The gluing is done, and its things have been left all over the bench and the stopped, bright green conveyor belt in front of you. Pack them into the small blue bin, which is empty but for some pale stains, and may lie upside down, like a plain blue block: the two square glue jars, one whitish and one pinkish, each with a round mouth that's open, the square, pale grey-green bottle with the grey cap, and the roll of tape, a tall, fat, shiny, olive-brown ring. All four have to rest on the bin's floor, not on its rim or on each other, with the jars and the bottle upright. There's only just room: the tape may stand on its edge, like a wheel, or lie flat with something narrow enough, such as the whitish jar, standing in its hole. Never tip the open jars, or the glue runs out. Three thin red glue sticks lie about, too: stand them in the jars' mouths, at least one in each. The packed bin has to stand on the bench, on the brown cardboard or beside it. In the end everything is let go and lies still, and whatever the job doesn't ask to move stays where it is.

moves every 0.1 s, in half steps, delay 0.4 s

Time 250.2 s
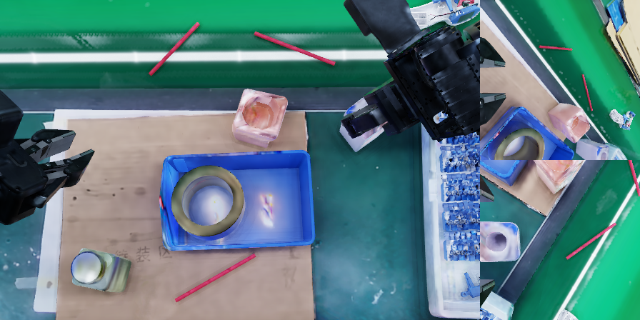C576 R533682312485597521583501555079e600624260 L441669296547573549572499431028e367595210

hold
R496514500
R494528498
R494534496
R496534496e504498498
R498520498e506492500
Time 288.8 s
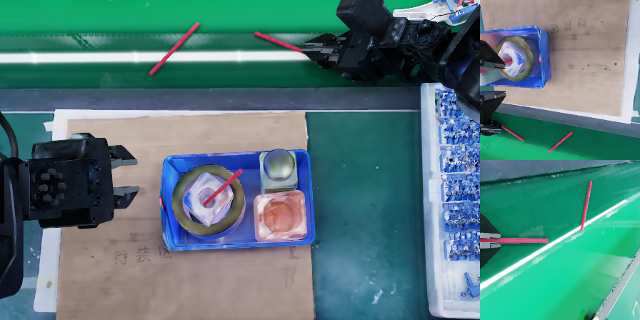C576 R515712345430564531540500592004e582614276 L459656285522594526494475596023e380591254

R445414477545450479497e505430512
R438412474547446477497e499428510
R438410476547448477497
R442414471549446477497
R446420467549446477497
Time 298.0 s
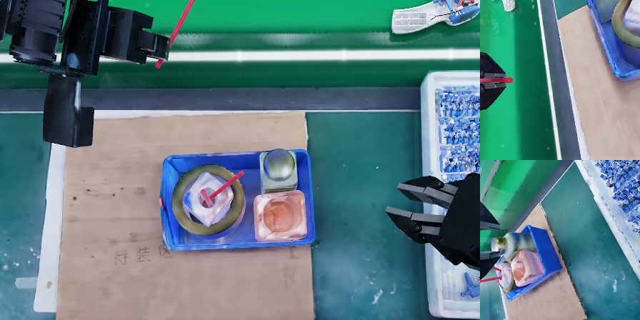C576 R535662277444577531451500413024e630588221 L466669329537590523409531526004e391611263

L546486435458448472497
L546500427458448472497
L548500427458448474497
L550502427456448475497
L550500427458448472497
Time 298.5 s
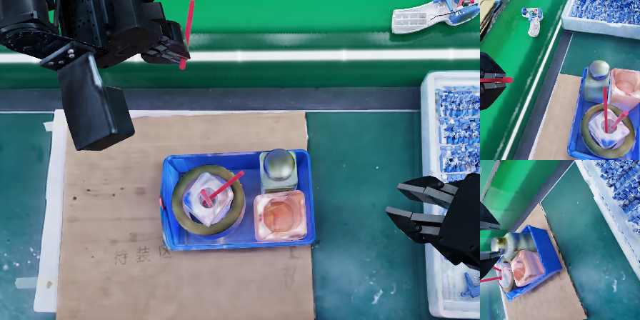C576 R535662277444577531451500413024e630588221 L476649318547587514417549475004e386610257

L550500427458448472497
L548498427458448474497
L550496429458448474497
L550494431460450474497e557600485
L546496437464456474497e577618477
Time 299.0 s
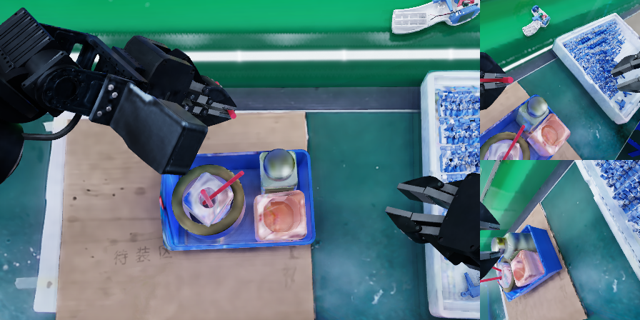C576 R535662277444577531451500413024e630588221 L488650301563577509457544421004e384617250

L547496441466458474497
L535518456473466480497
L532534464477474481497
L515552477483482491497
L507552486492492494497
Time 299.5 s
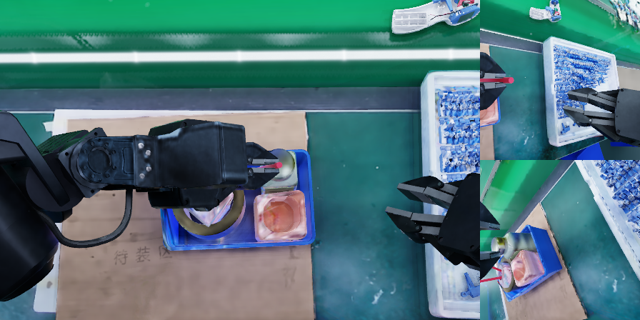C576 R535662277444577531451500413024e630588221 L499651285573567516507515401004e394636245

L502534492e469486482
L500516492e480486501
L498500504
hold
hold
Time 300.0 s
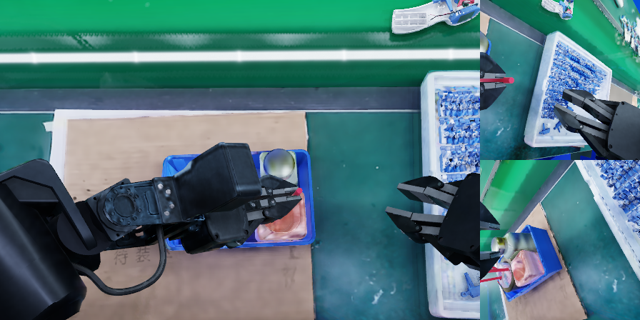C576 R535662277444577531451500413024e630588221 L505660278576561520525500403004e404651232

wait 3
L502506504
L506512508
L504528504
L500540500e469482490
L496548494e467480486
L494546494
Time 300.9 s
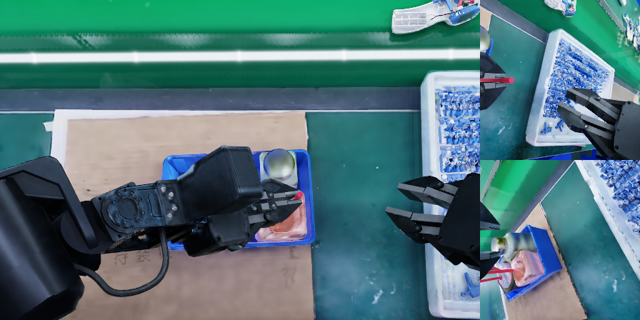C576 R535662277444577531451500413024e630588221 L505661279576561520525500403004e401649232

L496536496
L498530494
L500518496498502500521
L500508496498502500521
L498502498500500500516
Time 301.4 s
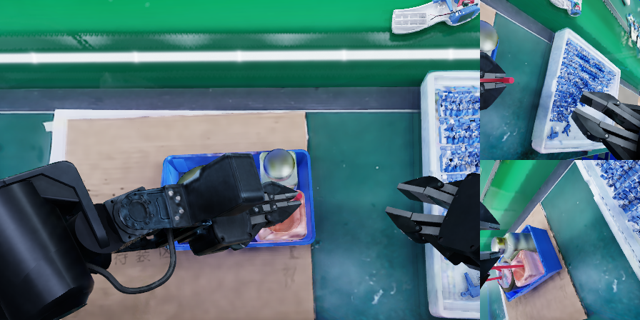C576 R535662277444577531451500413024e630588221 L505670280576561520525501403004e396646230

hold
hold
hold
hold
hold
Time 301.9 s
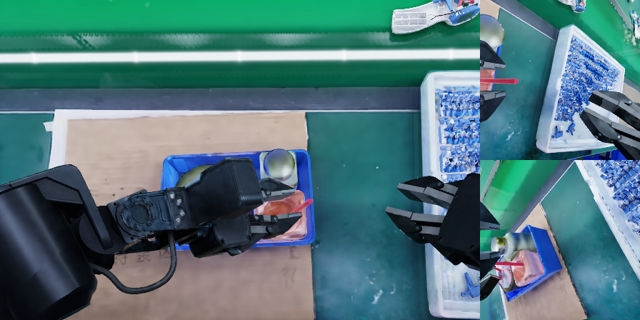C576 R535662277444577531451500413024e630588221 L505673279576561519525500403023e395645229

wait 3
L494478500
L488454499
L480436501502500500537
L474428502502500500537
L446442503504500500525
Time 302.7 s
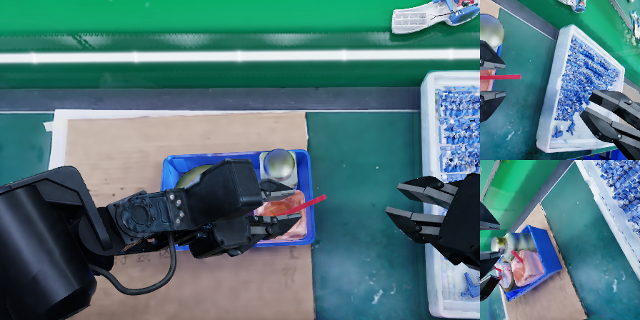C576 R535662277444577531451500413024e630588221 L504672279576562519525500403023e394645229

L422458507504498498507
L398476504
L392478502e401382426
L404486502e420384433
L418494501
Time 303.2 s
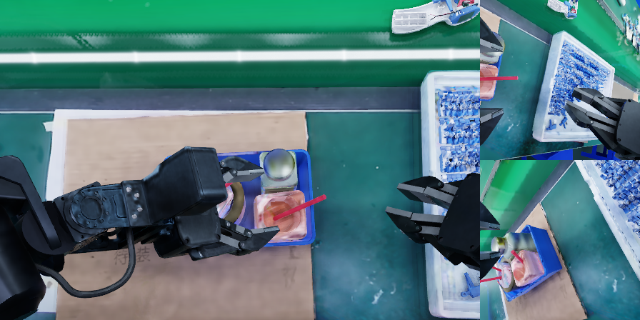C576 R535662277444577531451500413024e630588221 L496658278577561519524500403059e390641228

L440496498
L450498499
L472500500
L490502501
hold
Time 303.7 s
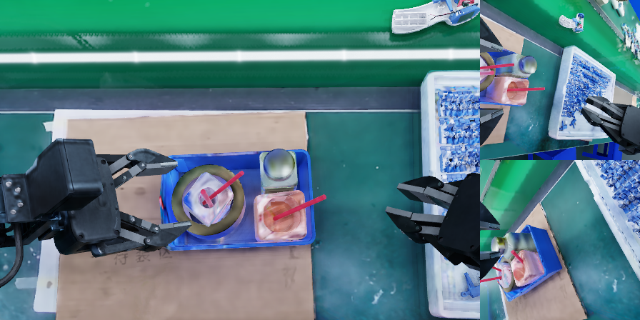C576 R535662277444577531451500413024e630588221 L474652278577561520524501403059e373619212

hold
hold
hold
hold
hold
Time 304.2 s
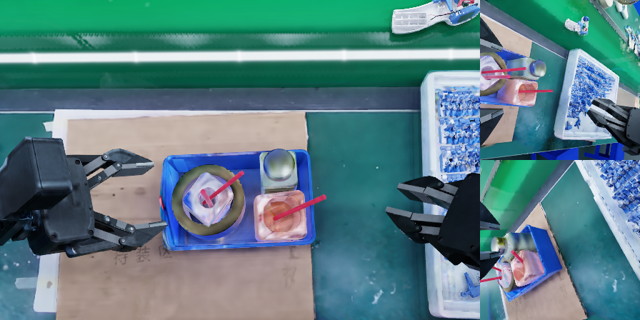C576 R535662277444577531451500413024e630588221 L469652278576561520525500403059e372617207

hold
hold
hold
hold
hold
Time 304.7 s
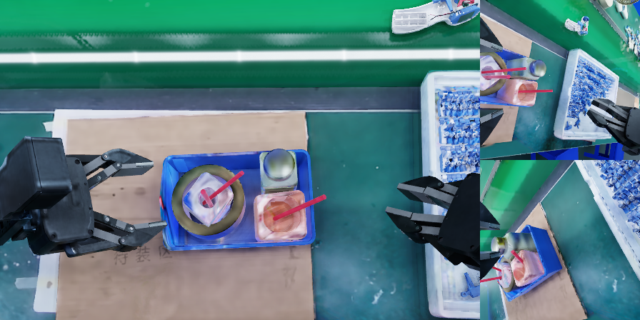C576 R535662277444577531451500413024e630588221 L469652278576561520525500403059e372617207

hold
hold
hold
hold
hold
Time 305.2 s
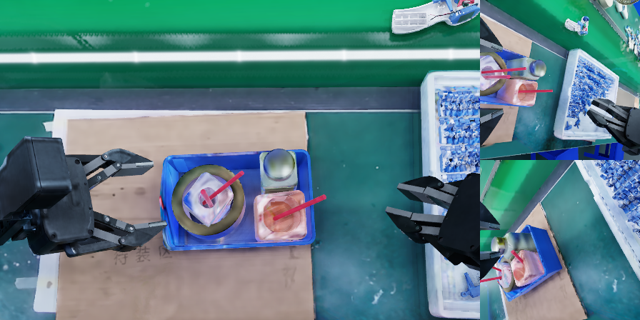C576 R535662277444577531451500413024e630588221 L469652278576561520525500403059e372617207

done
